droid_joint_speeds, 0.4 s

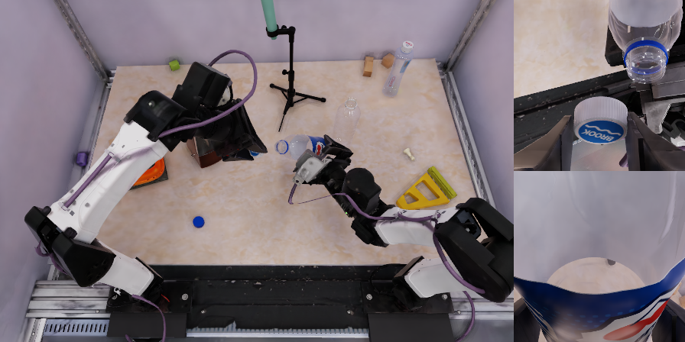R joints 40 78 19 57 10 -45, 328 -107 169, 87 49 -5, 38 -59 71, 61. L joints -38 85 96 -63 12 -54, 245 40 300, 35 -53 -77, 10 -80 60, 29. Camera -168 4 952, 48 4 -87, 1 -100 -4

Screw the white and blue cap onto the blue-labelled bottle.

[0.00, 0.00, 0.00, 0.00, 0.00, 0.00, 0.77, -0.03, 0.04, -0.05, 0.09, -0.02, -0.02, 1.00]
